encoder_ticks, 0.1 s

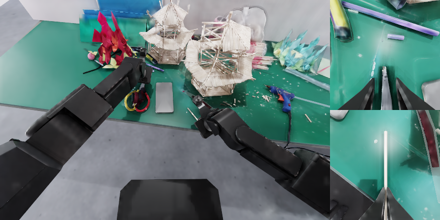R joints -13 29 50 -105 -23 -19 70, 461 -124 14, 38 13 -92, 52 -85 10, 3. L joints 40 -12 -45 59 36 17 -58, 695 121 18, 43 -9 -90, -21 -98 0, 33. Torso joints 69. Base. Camera 217 26 550, 50 0 -87, -1 -100 0
1899,2381,2621,852,1791,1830,2840,3,2502,1912,1535,2718,2461,2246,1387,33,69,0,0,2048

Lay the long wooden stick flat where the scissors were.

1897,2392,2621,844,1791,1825,2876,0,2502,1911,1535,2749,2461,2263,1352,34,69,0,0,2049
